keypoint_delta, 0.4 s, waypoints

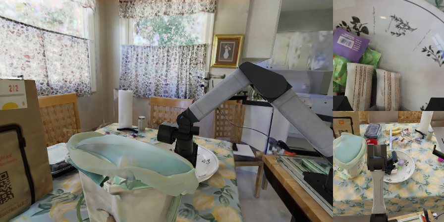R 93 378 587, 16 82 55, 97 -2 -24, 38. Camera 405, 1 22 98, 100 -5 0

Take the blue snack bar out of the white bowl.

R500462500503500497494501499
